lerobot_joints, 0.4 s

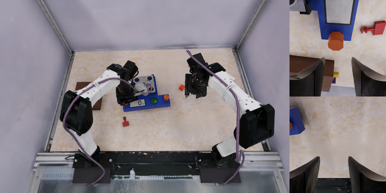R joints 22 87 76 -61 6 26, 290 -193 162, 31 3 -95, -8 -100 -6, 47. L joints -30 102 83 -66 2 51, 293 166 114, 4 -7 -100, -99 -16 -3, 46. Camera -169 10 967, 49 4 -87, 0 -100 -4
{"right_j1.pos": 21.9, "right_j2.pos": 86.9, "right_j3.pos": 76.4, "right_j4.pos": -60.6, "right_j5.pos": 5.9, "right_j6.pos": 25.8, "right_grip.pos": 54, "left_j1.pos": -30.0, "left_j2.pos": 101.6, "left_j3.pos": 82.5, "left_j4.pos": -66.5, "left_j5.pos": 1.9, "left_j6.pos": 50.8, "left_grip.pos": 52}

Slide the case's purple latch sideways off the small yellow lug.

{"right_j1.pos": 26.4, "right_j2.pos": 95.9, "right_j3.pos": 86.0, "right_j4.pos": -67.8, "right_j5.pos": 9.1, "right_j6.pos": 46.0, "right_grip.pos": 54, "left_j1.pos": -19.3, "left_j2.pos": 84.9, "left_j3.pos": 70.3, "left_j4.pos": -61.3, "left_j5.pos": 4.7, "left_j6.pos": 40.7, "left_grip.pos": 53}
